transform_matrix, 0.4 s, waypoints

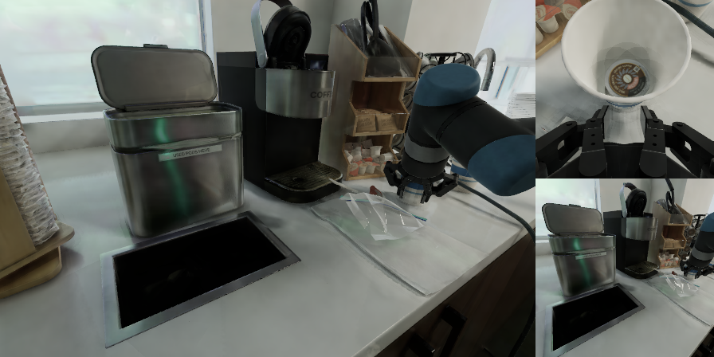R 521 -114 39, 23 -48 -85, -90 -43 0, 36. Camera 261 453 307, 76 -50 -41, -54 -84 2
matrix: 0.367 -0.901 0.230 0.521 -0.762 -0.433 -0.481 -0.114 0.534 0.001 -0.846 0.039; gripper: 0.036

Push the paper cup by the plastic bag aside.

matrix: 0.367 -0.901 0.231 0.520 -0.763 -0.434 -0.480 -0.166 0.533 0.000 -0.846 0.036
